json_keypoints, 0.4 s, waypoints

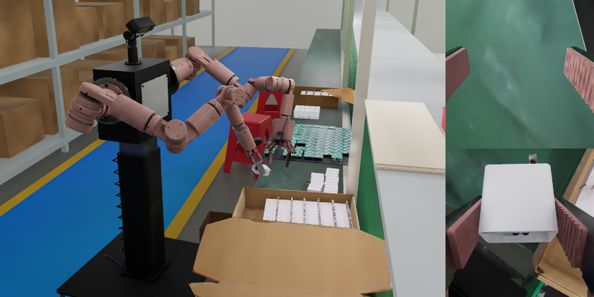R 490 -57 147, 33 27 -90, 60 -80 -2, 48. L 507 174 79, -4 -27 -96, -98 20 -1, 71. Camera 933 -1681 839, -32 88 -34, 94 34 0
{"right": {"points": [451.1, -90.2, 255.6, 469.9, -30.4, 147.9, 510.9, -84.3, 146.4]}, "left": {"points": [512.7, 205.9, 194.7, 463.1, 183.1, 78.6, 551.8, 164.8, 79.7]}}

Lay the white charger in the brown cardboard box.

{"right": {"points": [470.4, -204.0, 251.9, 493.6, -169.6, 135.8, 505.9, -225.3, 135.8]}, "left": {"points": [512.4, 205.7, 194.5, 462.1, 183.1, 78.4, 552.3, 164.5, 79.5]}}
